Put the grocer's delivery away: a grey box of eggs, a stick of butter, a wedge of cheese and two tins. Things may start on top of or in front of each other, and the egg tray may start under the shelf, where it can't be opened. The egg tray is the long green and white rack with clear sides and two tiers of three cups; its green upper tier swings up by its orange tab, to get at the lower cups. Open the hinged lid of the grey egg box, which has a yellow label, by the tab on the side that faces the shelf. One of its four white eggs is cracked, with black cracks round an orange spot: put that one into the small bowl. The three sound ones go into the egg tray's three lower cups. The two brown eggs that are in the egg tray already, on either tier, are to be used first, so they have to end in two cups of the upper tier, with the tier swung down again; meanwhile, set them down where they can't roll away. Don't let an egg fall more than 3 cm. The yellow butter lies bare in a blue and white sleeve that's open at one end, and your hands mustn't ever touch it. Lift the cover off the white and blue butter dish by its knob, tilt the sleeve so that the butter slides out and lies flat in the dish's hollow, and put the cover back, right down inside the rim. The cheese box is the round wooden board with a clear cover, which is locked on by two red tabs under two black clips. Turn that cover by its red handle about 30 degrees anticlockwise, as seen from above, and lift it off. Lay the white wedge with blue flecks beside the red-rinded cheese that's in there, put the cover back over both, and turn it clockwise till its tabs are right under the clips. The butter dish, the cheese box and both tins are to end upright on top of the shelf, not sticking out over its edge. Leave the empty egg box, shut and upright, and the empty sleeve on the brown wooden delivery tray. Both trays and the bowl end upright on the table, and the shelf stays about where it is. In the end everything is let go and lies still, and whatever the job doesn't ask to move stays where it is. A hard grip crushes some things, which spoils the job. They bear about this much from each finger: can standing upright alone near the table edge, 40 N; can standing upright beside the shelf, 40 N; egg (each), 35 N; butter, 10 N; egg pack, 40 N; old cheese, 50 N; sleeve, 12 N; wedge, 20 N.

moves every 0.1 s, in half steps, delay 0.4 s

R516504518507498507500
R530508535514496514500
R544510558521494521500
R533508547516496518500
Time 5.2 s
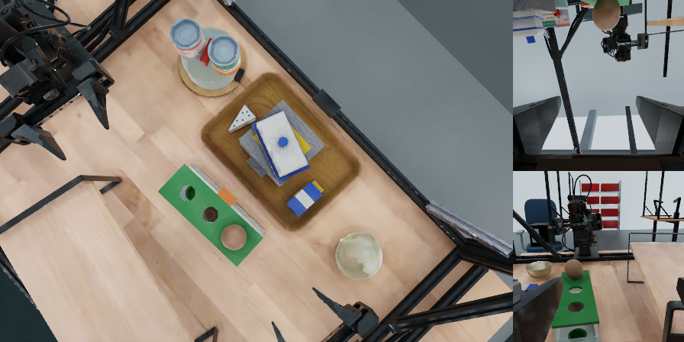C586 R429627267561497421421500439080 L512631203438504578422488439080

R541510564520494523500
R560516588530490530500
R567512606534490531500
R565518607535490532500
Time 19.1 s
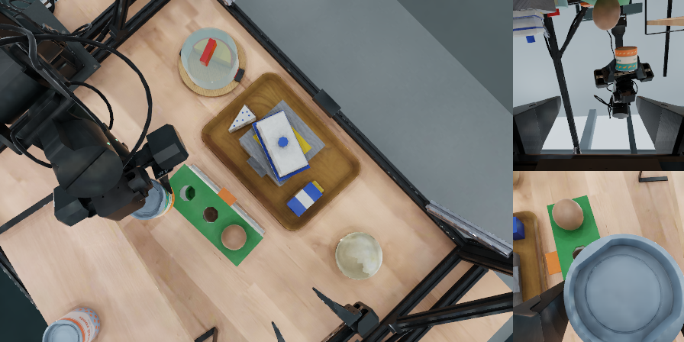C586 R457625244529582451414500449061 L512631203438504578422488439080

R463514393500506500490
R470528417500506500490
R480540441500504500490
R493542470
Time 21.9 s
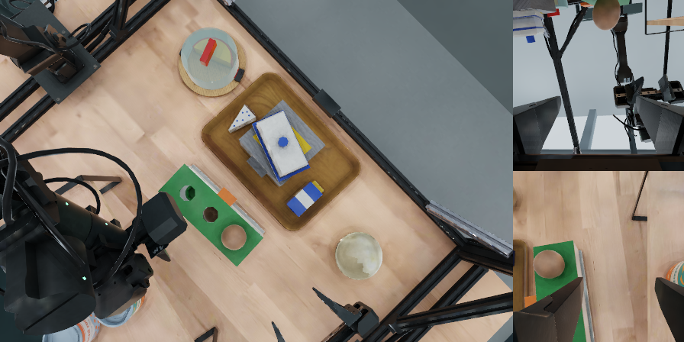C586 R462617222535583457422500437048 L512631203438504578422488439080

R585524585503476503500
R586528583503476503500
R585528582501474501500
R584534580501474501500
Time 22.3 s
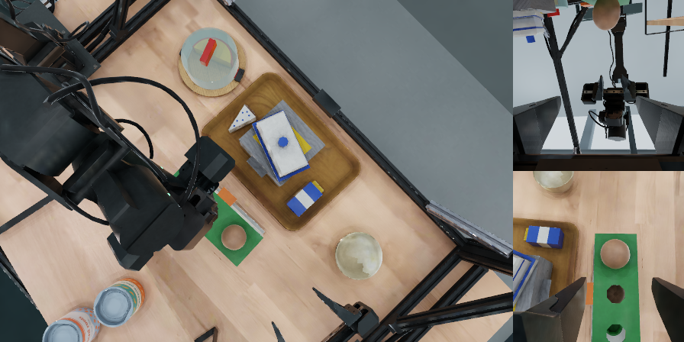C586 R480620239541584465435499424045 L512631203438504578422488439080

R581540580501474501500
R568546565501478501500
R555552552501482501500
R531546528501488501500
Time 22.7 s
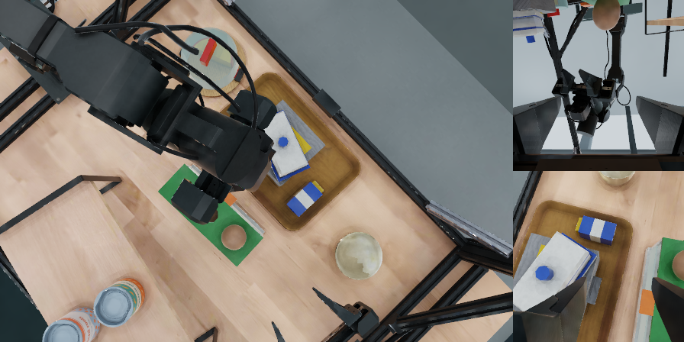C586 R497625256545586474450500413045 L512631203438504578422488439080

R516538516501490501500
R504520501
R501508501
hold
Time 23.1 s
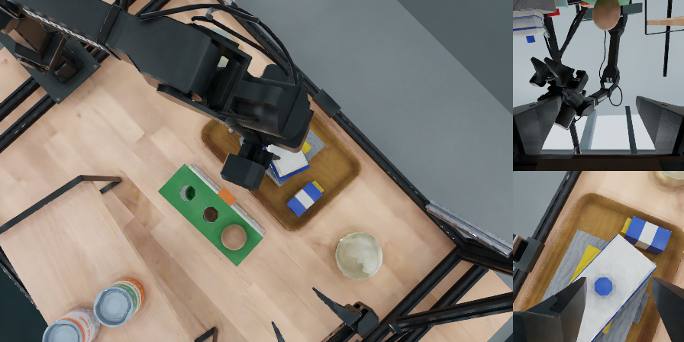C586 R509633268547586481462500408045 L512631203438504578422488439080

hold
hold
R501512501
R501526501499502501500
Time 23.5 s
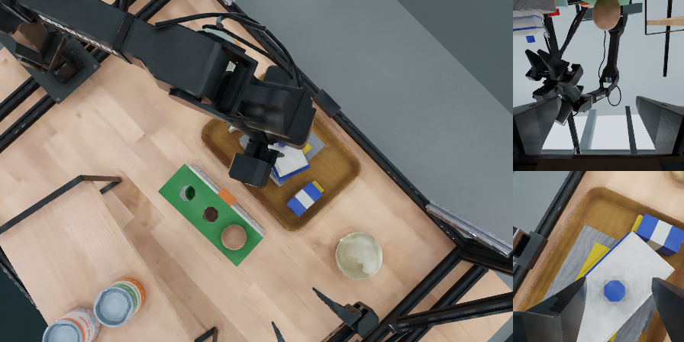C586 R511638270547587483466500406045 L512631203438504578422488439080

R501532501
R500530500
R500524500
R501520499
R500512500500500500460
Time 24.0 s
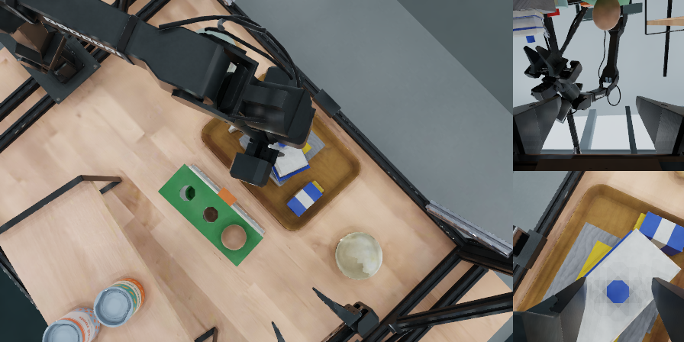C586 R511641270547587483466500406045 L512631203438504578422488439080

R499506501500500500460
R500502500501500501468
R500500500501500501484
R500500500500500500484
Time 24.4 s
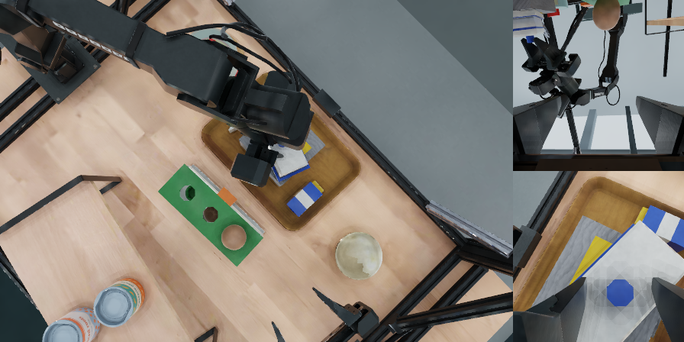C586 R511646270547587482466499406039 L512631203438504578422488439080

R500500500500500500484
R499484501
R497468503
R482460516
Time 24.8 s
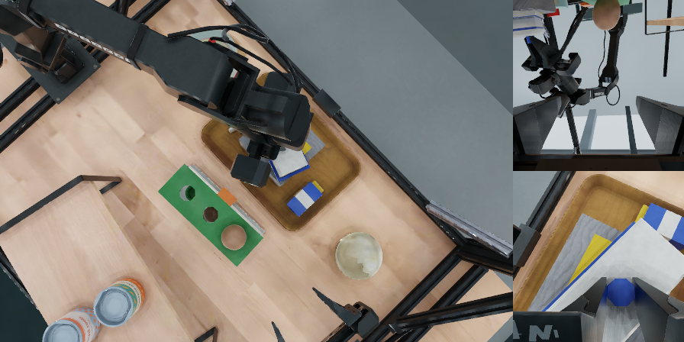C586 R511646270546587483466500406017 L512631203438504578422488439080

R466462528
R441472548
R422478564
R411488572
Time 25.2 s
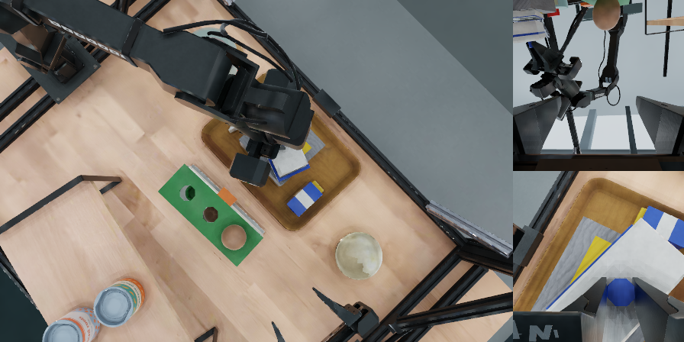C586 R510643270546587483466500406017 L512631203438504578422488439080

R408492575
R420494567
R432498557
R451500541
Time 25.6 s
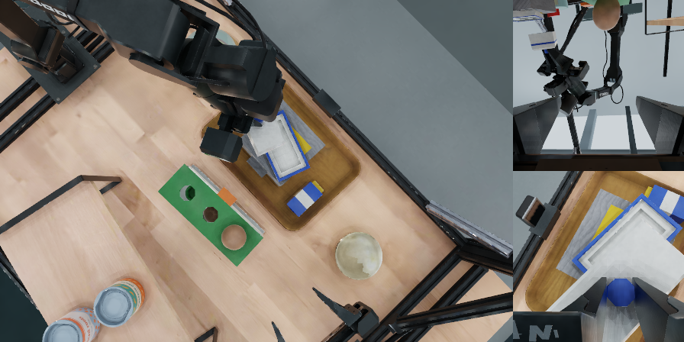C586 R497637281546587483466500406017 L512631203438504578422488439080

R463498528
R483500514
R494498503
hold
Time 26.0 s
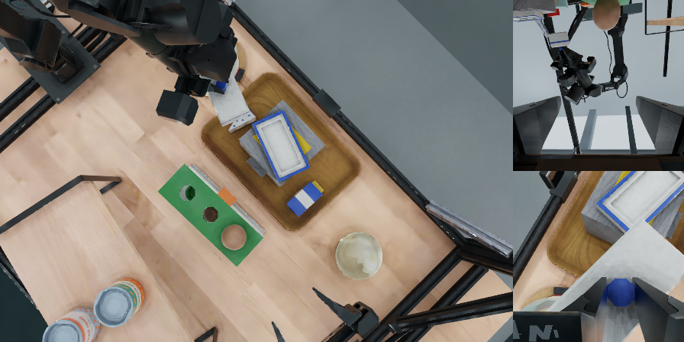C586 R482635294547587483466500406017 L512631203438504578422488439080

hold
hold
hold
L511500517494512503469
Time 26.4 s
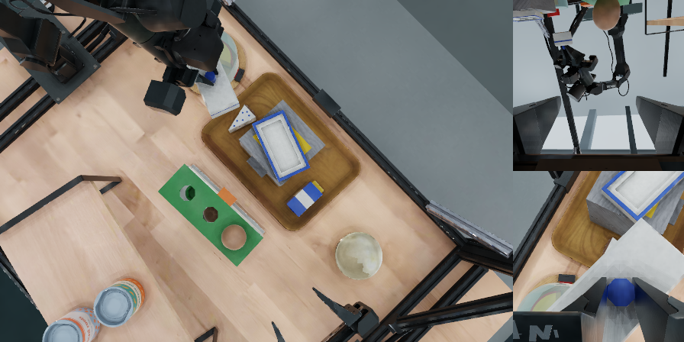C586 R479635296547587483466500406017 L512631203438504578422488439080

L520500531490524504469
L538500558480544509481
L548500576475558511500
L551508590470566510500
L548518596467566510500
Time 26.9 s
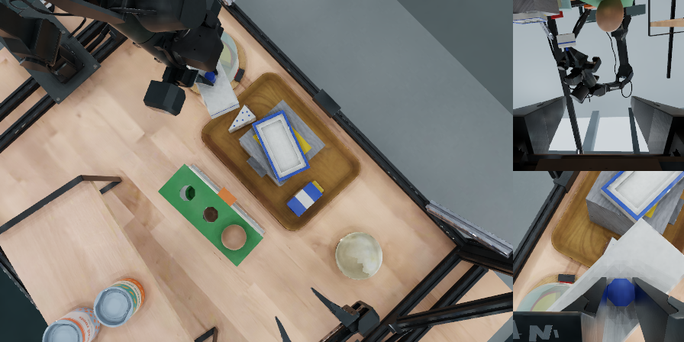C586 R479635296547587483466500406017 L514631205442505581419486443061

L538532595463564509500
L527548589459560507500
L506560571456554504500
L492568557455550506500
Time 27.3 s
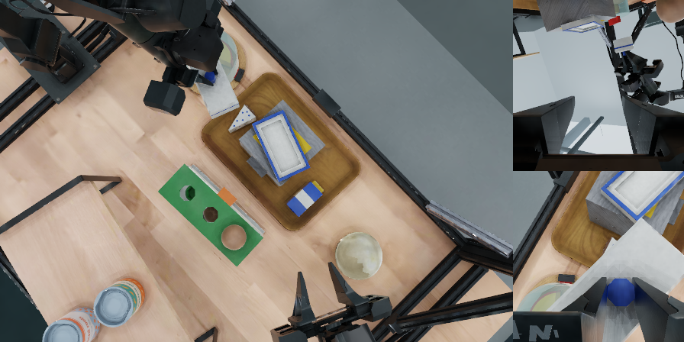C586 R479635296547587483466500406017 L522632221477520595405474482050

L469578531452550503500
L458582514448552502500
L456576499452544500500
L465566493458540497500
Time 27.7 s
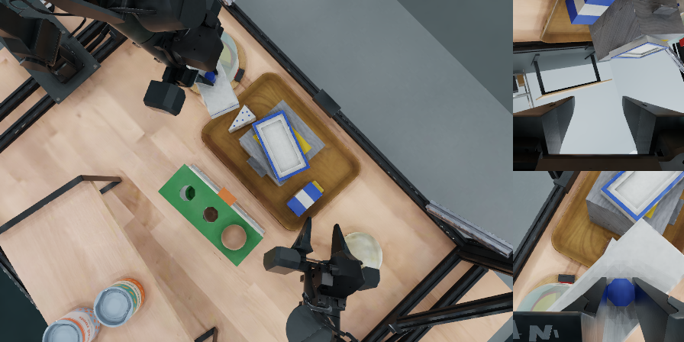C586 R479635296547587483466500406017 L526644237513548587408473529050

L476548496470526496500
L490536499479518496500
L499518501490510499500
L499506501
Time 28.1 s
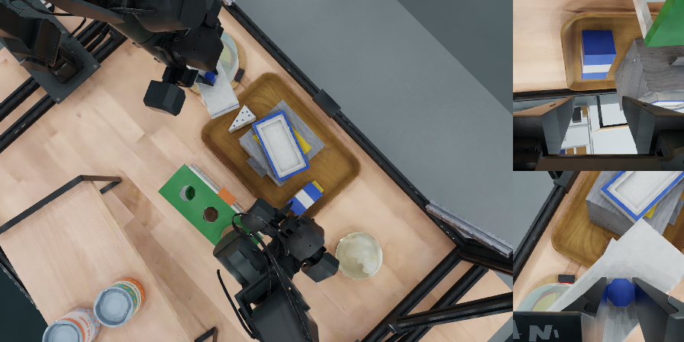C586 R479635296547587483466500406017 L519659240538573558424489564050

hold
hold
hold
hold
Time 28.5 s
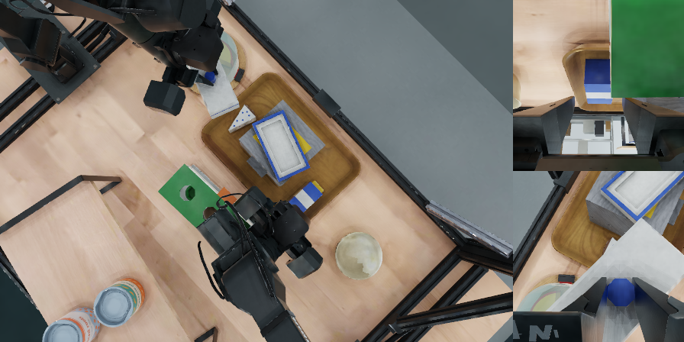C586 R479635296547587483466500406017 L517665239545578543432499573050

L506510506
L511522508
L517532514
L520534517
L517528514
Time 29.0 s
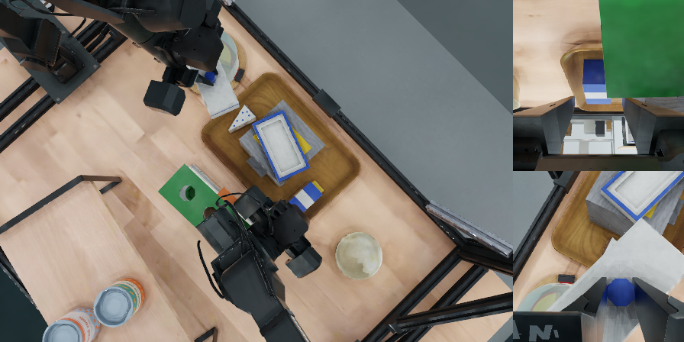C586 R479635296547587483466500406017 L516666239545578543432499573050

L511522511
L507516507
L507512507
L504506504500498500495
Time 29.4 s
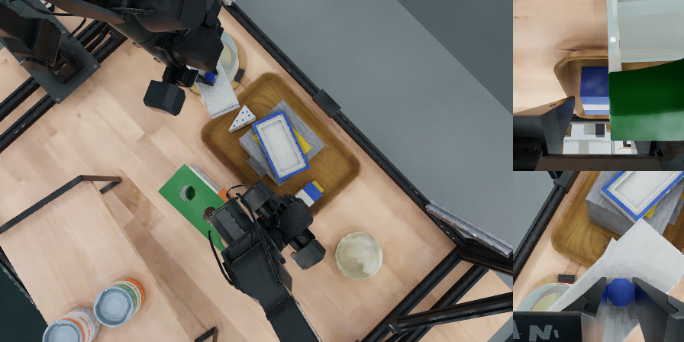C586 R479635296547587483466500406017 L519671242545578543432499573050

L501502501500498500495
L501502499500500500494
L500500500500500500494
L497500500500500500494
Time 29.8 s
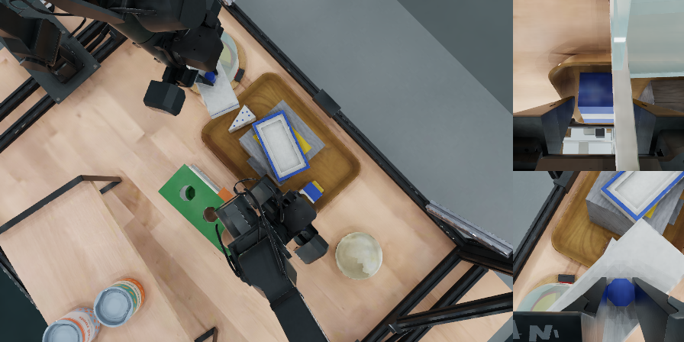C586 R479635296547587483466500406017 L521674244545578543432499573049

L497500500500500500494
L501500499500500500494
L500500500500500500495
hold
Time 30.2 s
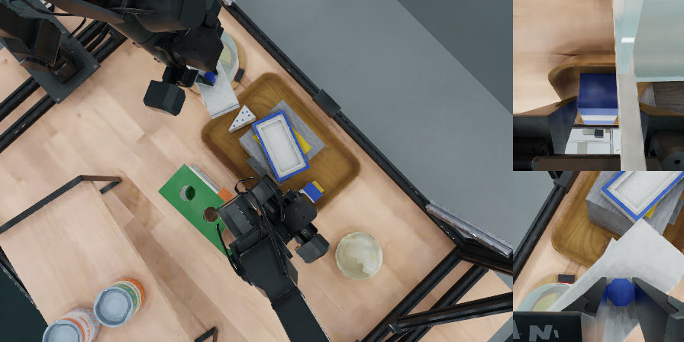C586 R479635296547587483466500406017 L522675244545578543431499573042

hold
hold
L501482501500500500507
L500464500
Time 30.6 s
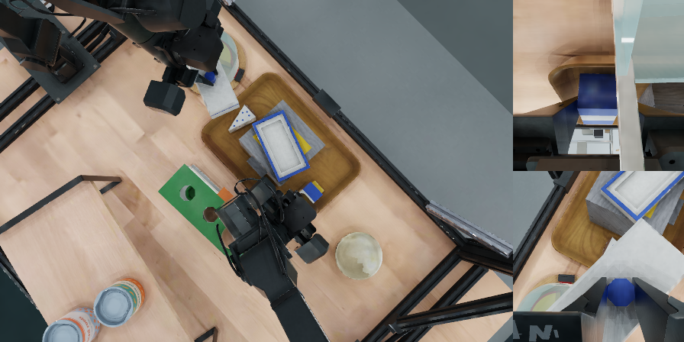C586 R479635296547587483466500406017 L521675244545578543431499572037

L500444500504482501500
L501438496507466499500
L504426493510448496500
L507416487511438497500
L504422496511440497500
L500432508511446497500
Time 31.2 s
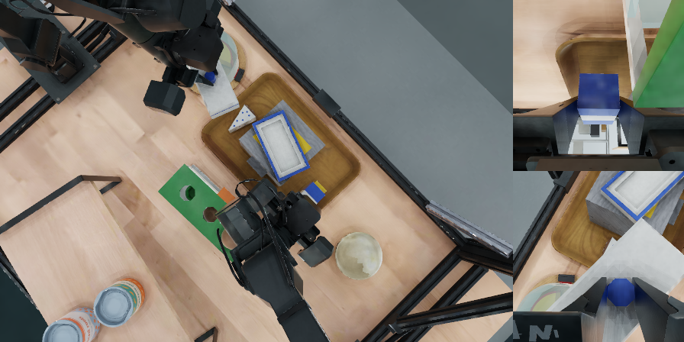C586 R479635296547587483466500406017 L522667244542578547426498568037

L489446534511446497500
L480454554511442497500
L468468569513436496500
L463474576514432497500
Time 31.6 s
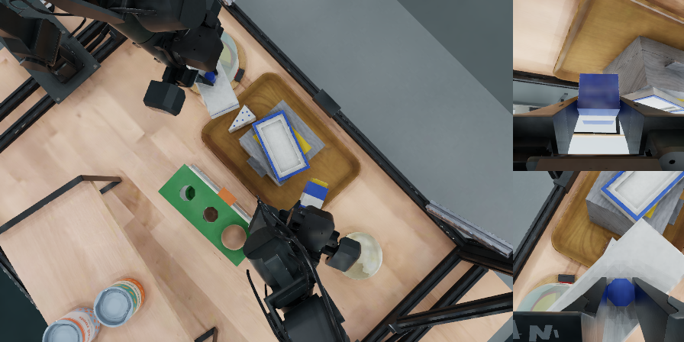C586 R479635296547587483466500406017 L522652243520573565406496533037

L466490568513438496500
L470496558511448497500
L480508537507464499500
L486510523506474500500
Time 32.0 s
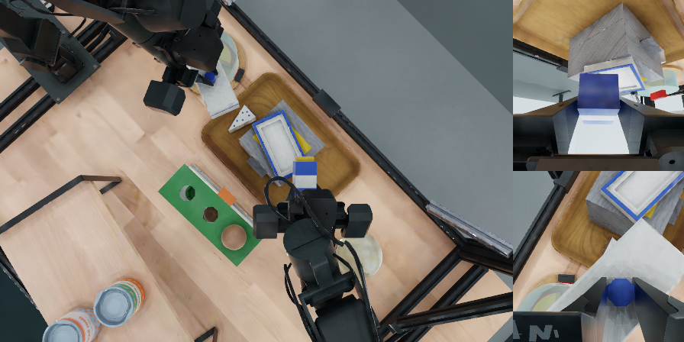C586 R479635296547587483466500406017 L518644254492569572400496493037

L494510508503488500500
L494502503
hold
hold
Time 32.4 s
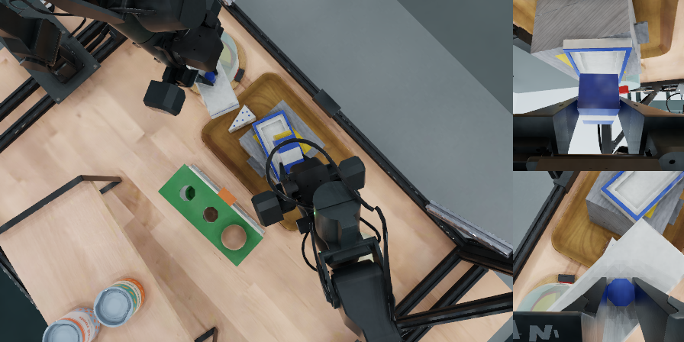C586 R479635296547587483466500406017 L513645263469565570408498461037

hold
hold
hold
hold
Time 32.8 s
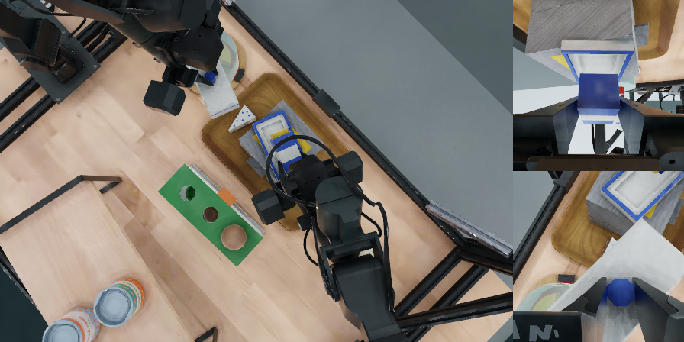C586 R479635296547587483466500406017 L512646264466564569409498457037

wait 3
L500510503490498493500
L501522504477498486500
L499526504472500483500
L497524506470500484500
L497508506467500485500
L497496506463500483500
L499490507462500482500
L497490508460498480500
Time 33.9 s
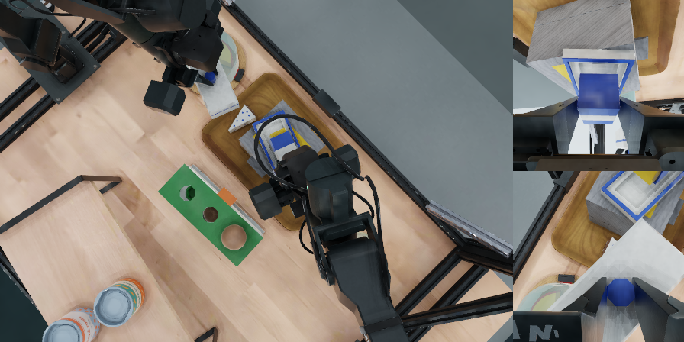C586 R479635296547587483466500406017 L512649265472576559410500457037

L496490507462500482500
L496490507465500482500
L501492499479500490500
L507494490490500496500
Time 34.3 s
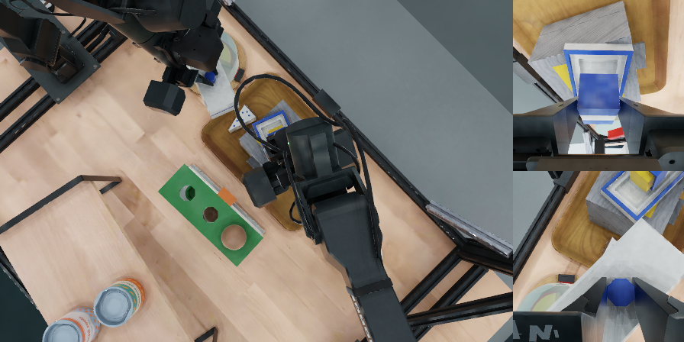C586 R479635296547587483466500406017 L511649266482591538410499457037

L510492484500500500500
L511492480504500501500
L511494477506500503500
L511496477507500504500
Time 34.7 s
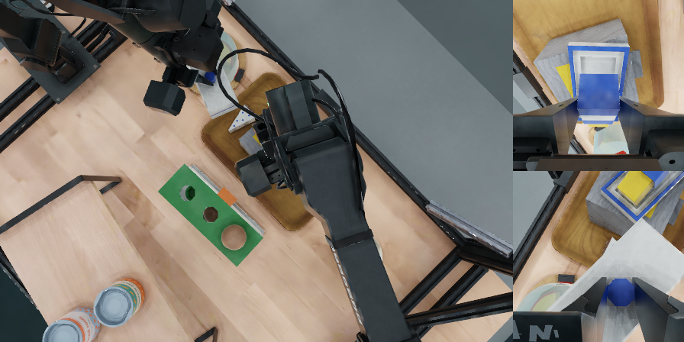C586 R479635296547587483466500406017 L511647267491598519410500456037

L510500476510500504500
L511504477514500506500
L510508479516500507500
L510512479514500508500
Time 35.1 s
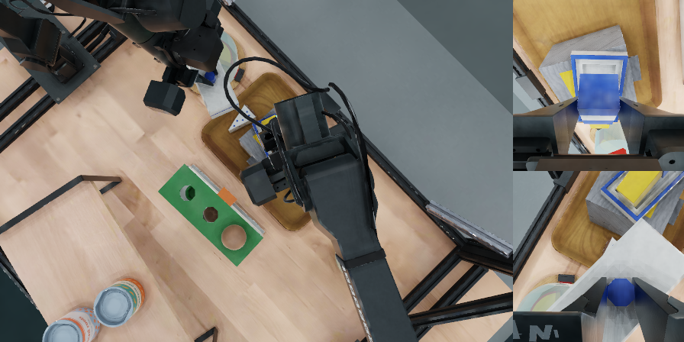C586 R479635296547587483466500406017 L513645263490597522410500457037

L511512480516500507500
L511510480516500507500
L510510479514500506500
L510510476511498506500
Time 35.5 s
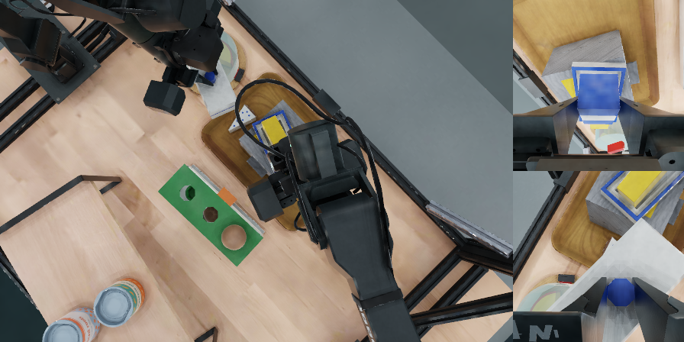C586 R479635296547587483466500406017 L515645258485594531410500457037

L513510473510500504500
L513508473508500506500
L513486473506500503500
L514468472
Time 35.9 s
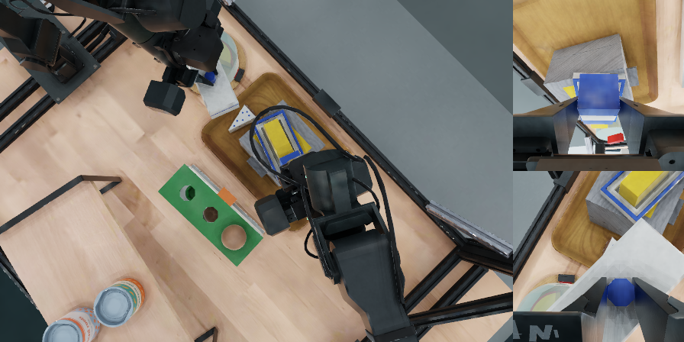C586 R479635296547587483466500406017 L517647254481589541410500457037

L518468476504498501500
L524482482508496503500
L544514493521490504500
L559538503531484506500
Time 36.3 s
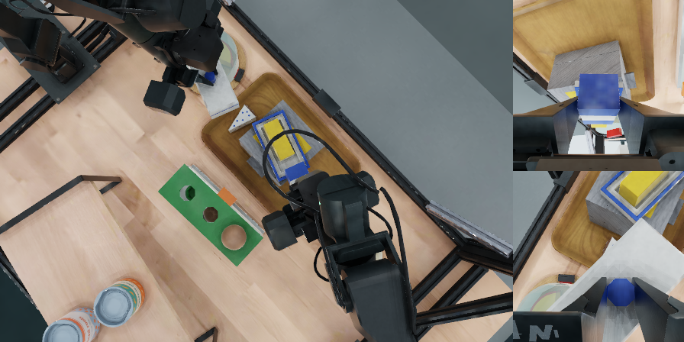C586 R479635296547587483466500406017 L520646249479586545410500457037

L575568513530480504500
L576584520525476503500
L561584527511476500500
L542574531499478499500
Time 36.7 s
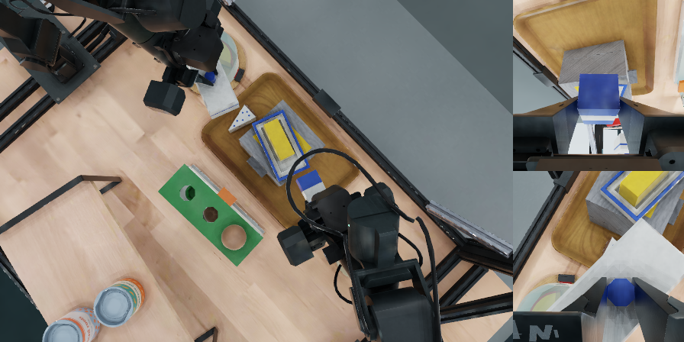C586 R479635296547587483466500406017 L524643246475583551411501454037

L507554535490482499500
L483542537489484500500
L472532526487486501500
L475526517487488501500
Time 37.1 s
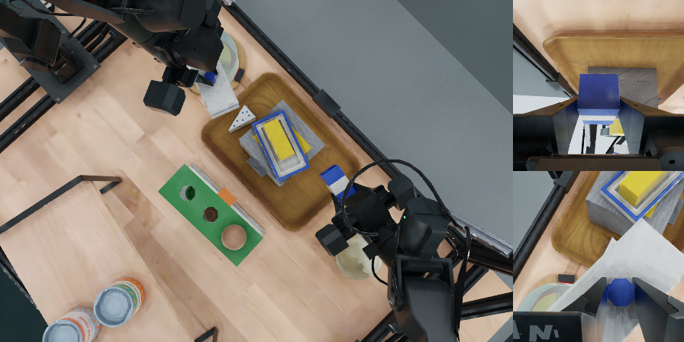C586 R479635296547587483466500406017 L540660251463572558420507440037

L486516509492494500500
L494506503
hold
hold
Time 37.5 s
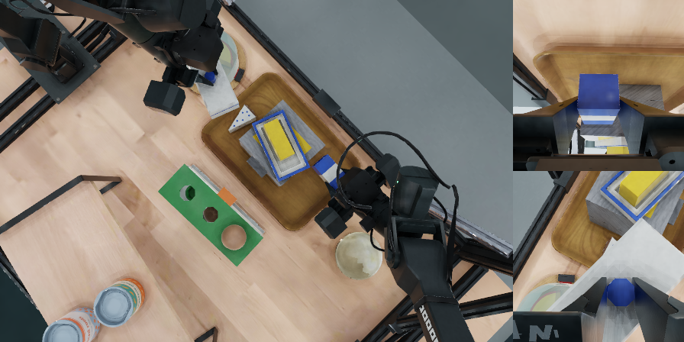C586 R479635296547587483466500406017 L537668257457577548426501432037

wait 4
L501516499
L503528500
L500528500
L499524499
L499512499501500501514
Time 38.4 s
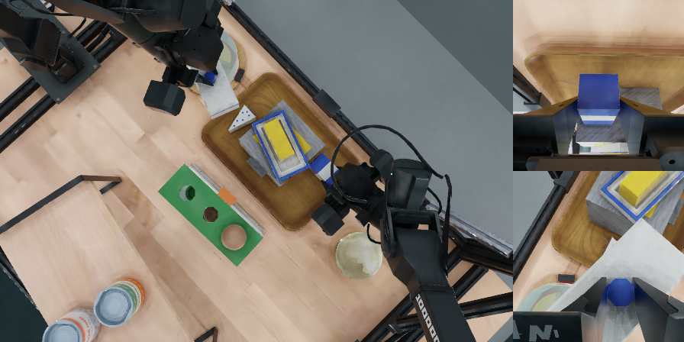C586 R479635296547587483466500406017 L536669258456578545428500431037

L500504500501500501514
L499502499500500500509
hold
hold
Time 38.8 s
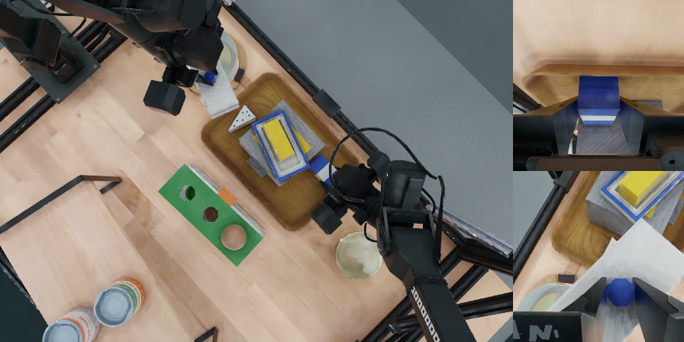C586 R479635296547587483466500406017 L536674257456578546428500431039

hold
R516502487 L500478500
R534502474 L500456500
R561500453 L499440496
